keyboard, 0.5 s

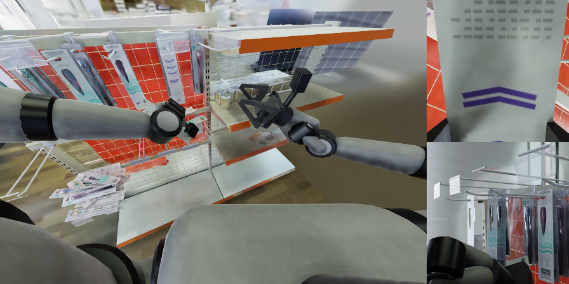R 79 152 318, -90 -41 16, 17 2 99, 89. L -186 300 407, -49 66 57, -46 37 -81, 48. Base. Camera 1222, 0 72 69, 100 0 0

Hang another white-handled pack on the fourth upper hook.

R> a2 r1 s3 q1 L> d27 r23 i6 e10 j16 x5
